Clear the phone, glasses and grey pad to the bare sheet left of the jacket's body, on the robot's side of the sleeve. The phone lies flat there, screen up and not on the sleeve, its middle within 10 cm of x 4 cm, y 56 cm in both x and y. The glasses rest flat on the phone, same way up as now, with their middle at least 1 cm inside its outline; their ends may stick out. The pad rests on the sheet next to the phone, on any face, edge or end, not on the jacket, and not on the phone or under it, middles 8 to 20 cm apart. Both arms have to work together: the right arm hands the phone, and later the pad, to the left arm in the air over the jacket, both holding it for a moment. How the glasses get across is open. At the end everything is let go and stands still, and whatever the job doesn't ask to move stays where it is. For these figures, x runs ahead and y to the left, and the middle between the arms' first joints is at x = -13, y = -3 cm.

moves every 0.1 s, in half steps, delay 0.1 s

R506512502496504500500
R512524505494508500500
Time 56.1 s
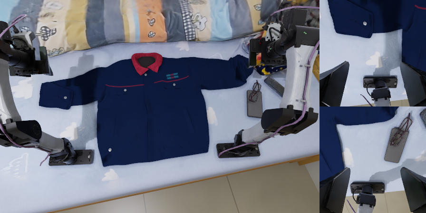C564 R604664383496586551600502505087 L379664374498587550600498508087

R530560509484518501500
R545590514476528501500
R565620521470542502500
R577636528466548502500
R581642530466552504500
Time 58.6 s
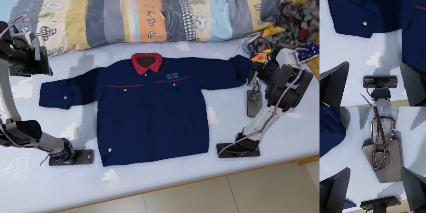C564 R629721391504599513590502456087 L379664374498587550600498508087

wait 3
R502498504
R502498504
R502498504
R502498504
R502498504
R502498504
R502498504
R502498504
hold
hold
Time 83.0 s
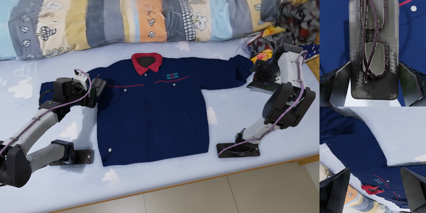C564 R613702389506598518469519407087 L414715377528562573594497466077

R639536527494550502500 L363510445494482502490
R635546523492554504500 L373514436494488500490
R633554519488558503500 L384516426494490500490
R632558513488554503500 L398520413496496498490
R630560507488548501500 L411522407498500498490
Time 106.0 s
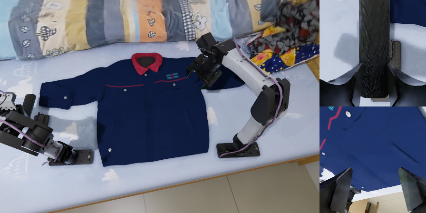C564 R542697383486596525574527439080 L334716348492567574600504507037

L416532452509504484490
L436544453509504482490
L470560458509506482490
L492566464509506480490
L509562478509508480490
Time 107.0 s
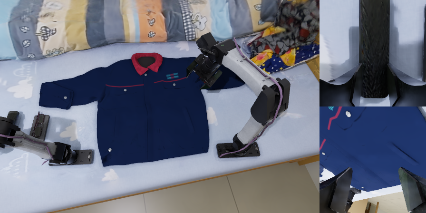C564 R542697383486596525574527439080 L311730332491568573600506506037

L530532509511500479490
L532530510511500477490
L534528510511500477490
L534526510511500477490
L534526510511500477490
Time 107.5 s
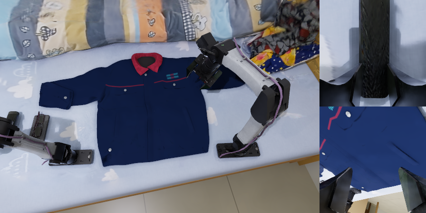C564 R542697383486596525574527439080 L311731332491568573600507506037

L534526510511500477490
L530522508509500480490
L526512503507498484490
L520502503505500488490
L514500501502500492490
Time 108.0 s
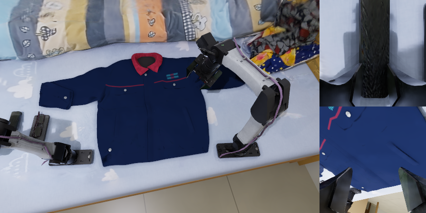C564 R542697383486596525574527439080 L313734333495565576600501506037

L510500501
hold
hold
hold
hold
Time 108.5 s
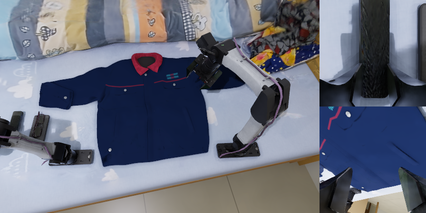C564 R542697383486596525574527439080 L315734334497564577600497506037

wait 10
L496500500498500502539
L496500500498500502539
L496500500498500502534
hold
hold
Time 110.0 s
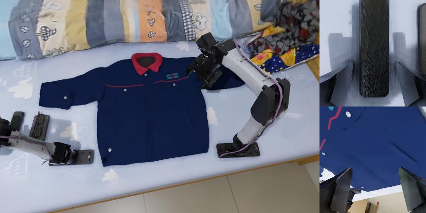C564 R542697383486596525574527439080 L315734334497564577600497506075

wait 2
L496488498
L496474498
L498444500
L504420504
L507384514
L511360525
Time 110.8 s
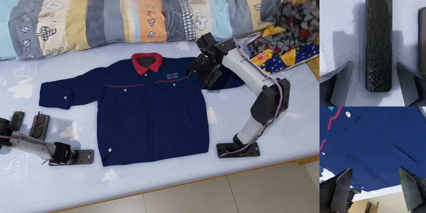C564 R542697383486596525574527439080 L312728334496565576600500506075

L519372529500498494500
L529396529501498488500
L533442516499496484500
L532472508499496484500
L526486501499496488500
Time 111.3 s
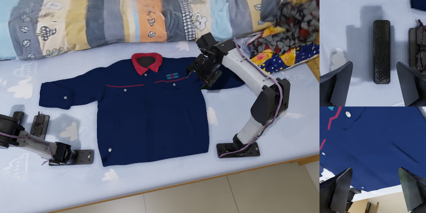C564 R542697383486596525574527439080 L311708338495564577600502505075

L520486501500498492500
L516486503
L514486503
L510486503
L506486502
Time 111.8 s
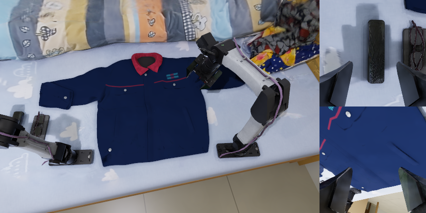C564 R542697383486596525574527439080 L313708338497565576600497506075

L504490502
L500496502
hold
hold
hold
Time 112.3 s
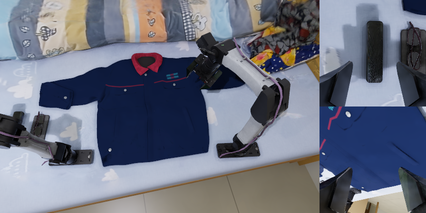C564 R542697383486596525574527439080 L314707338497565576600497507075

hold
hold
hold
hold
hold
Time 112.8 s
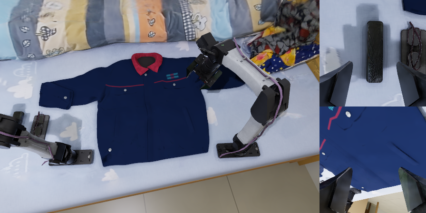C564 R542697383486596525574527439080 L314707338497564576600497507075

hold
hold
hold
hold
hold
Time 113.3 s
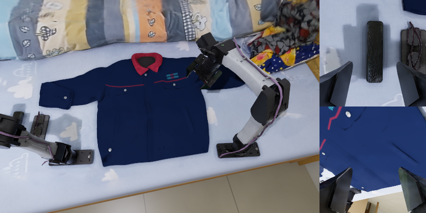C564 R542697383486596525574527439080 L314707338497564576600497507075

done
